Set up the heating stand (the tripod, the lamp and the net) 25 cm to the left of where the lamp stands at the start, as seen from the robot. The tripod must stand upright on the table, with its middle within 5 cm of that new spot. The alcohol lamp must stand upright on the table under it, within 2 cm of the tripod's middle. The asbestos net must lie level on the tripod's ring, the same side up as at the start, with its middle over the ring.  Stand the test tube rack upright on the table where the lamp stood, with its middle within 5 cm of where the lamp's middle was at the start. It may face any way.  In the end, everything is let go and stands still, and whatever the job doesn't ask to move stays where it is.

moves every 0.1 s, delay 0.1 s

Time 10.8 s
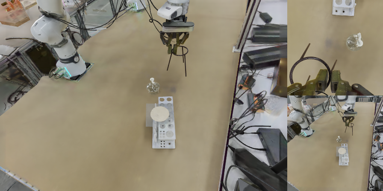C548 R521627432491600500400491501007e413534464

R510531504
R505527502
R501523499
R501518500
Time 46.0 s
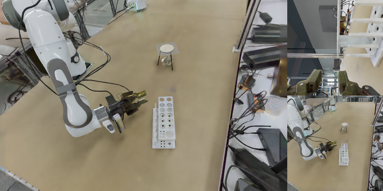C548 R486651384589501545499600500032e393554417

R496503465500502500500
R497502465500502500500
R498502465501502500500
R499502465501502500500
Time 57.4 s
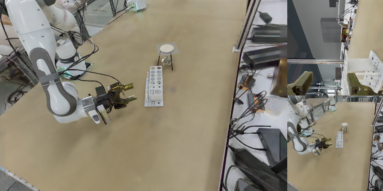C548 R475644388595500533500600500064e385541423

hold
hold
hold
hold
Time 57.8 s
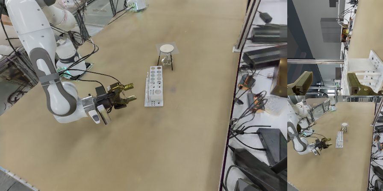C548 R475644388595500533500600500064e385541423

done
